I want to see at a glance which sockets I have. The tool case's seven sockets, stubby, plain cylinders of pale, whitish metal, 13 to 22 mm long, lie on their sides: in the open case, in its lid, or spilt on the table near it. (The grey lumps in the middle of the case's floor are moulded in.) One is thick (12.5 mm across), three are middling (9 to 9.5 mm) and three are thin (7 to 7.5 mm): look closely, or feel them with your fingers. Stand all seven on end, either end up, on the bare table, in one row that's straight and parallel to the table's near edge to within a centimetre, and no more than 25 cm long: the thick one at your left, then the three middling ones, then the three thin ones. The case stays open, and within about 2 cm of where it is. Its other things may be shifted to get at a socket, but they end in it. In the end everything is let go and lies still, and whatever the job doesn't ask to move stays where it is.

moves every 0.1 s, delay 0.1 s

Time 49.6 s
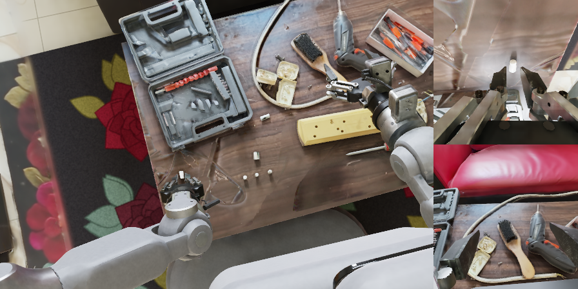C582 R568771343473559576594497535089e628712202 L479815281494591540401500485019e417697219

L499505500
L500505500
L500504500
L500503500
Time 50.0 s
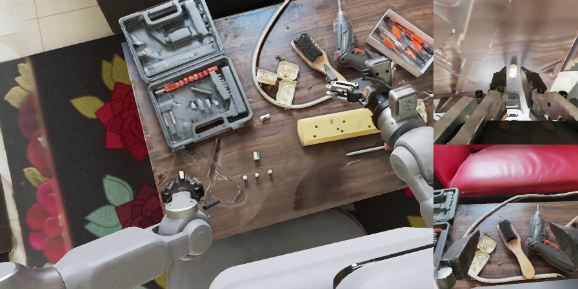C582 R568771343473559576594497535089e628712202 L479817281494591540401500485019e417698220

hold
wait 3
L500501500500500501493
L500501499500500501493
L499501499500500500483
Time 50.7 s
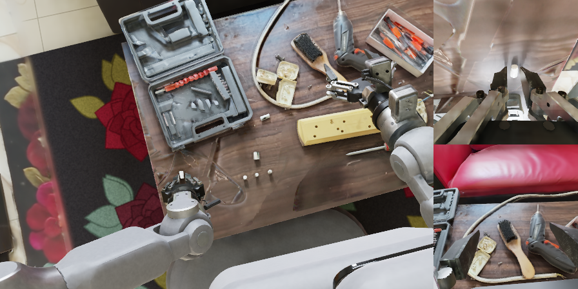C582 R568771343473559576594497535089e628712202 L480818282493591541401500485016e418698220

L498500499500499500487
L498500500500499500494
L499500500500500500494
L500500501500500500494
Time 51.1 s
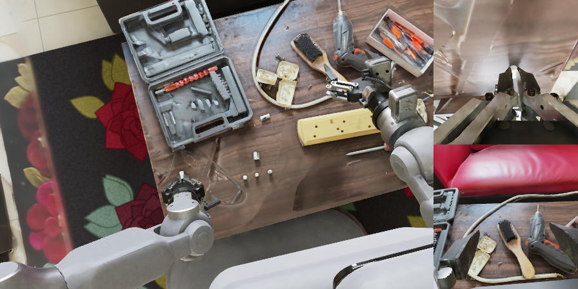C582 R568771343473559576594497535089e628712202 L480818281493591541401500484008e417698220

L500495501
L500489500
L500482501498498497494
L501479503497495494494
L502472508496492491494
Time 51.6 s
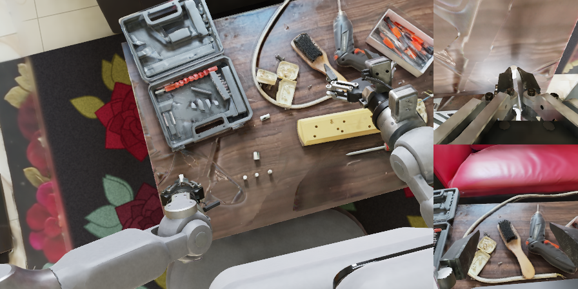C582 R568771343473559576594497535089e628712202 L479814279494593537402501482008e416695219

L505467506494490488494
L506473508494489487494
L507482508493488486494
L507491507493488487494
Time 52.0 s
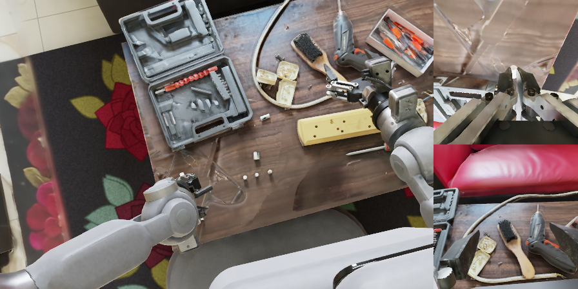C582 R568771343473559576594497535089e628712202 L482806279506596527407515467008e411689217

L506494508494489488494
L507498505493489488494
L506499505492488488494
L507498505493488488494
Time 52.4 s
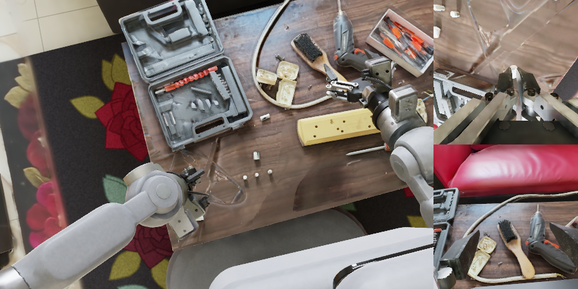C582 R568771343473559576594497535089e628712202 L486804279521596517418527450008e410687216

L508498505493488488494
L509500502492489488494
L510501502492489488494
L511500502492488487494
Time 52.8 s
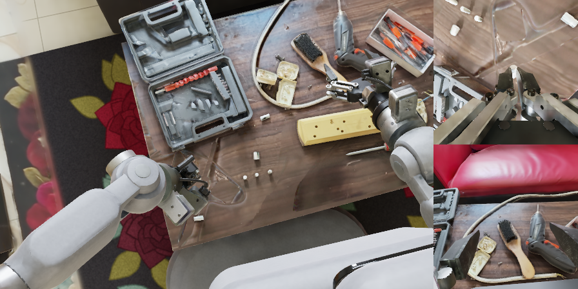C582 R568771343473559576594497535089e628712202 L491804279536593510433533434008e410687215

L513500502492488487494
L512501502492488488494
L513501502492489488494
L513501501492489487494
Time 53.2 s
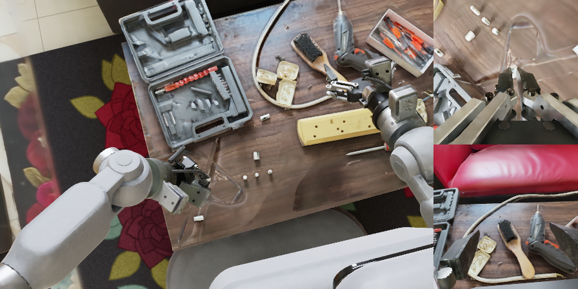C582 R568771343473559576594497535089e628712202 L497804278551586506452535420008e411689214

L512501502492488487494e506509493
L511501501492488488494
L512501501492488488494
L511501501492488487494
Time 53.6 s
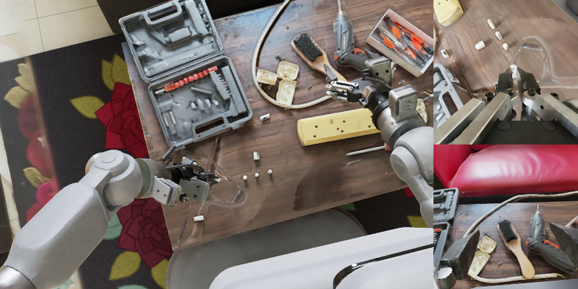C582 R568771343473559576594497535089e628712202 L502804277566575506472532409008e413692212

L510502500492489487494
L508503500492489488494
L509503501491488488494
L507508501491488487494
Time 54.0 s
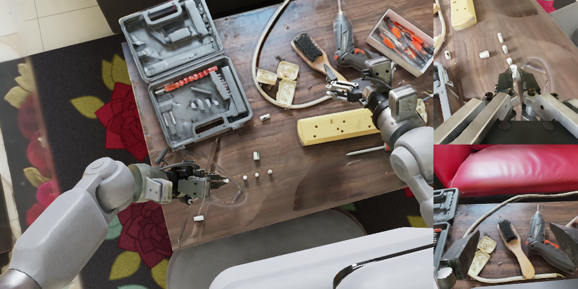C582 R568771343473559576594497535089e628712202 L507804276578562509493523403008e415695211

L506514500492489487494
L502521499492489489494
L501521500492490491494
L499517501494492493494
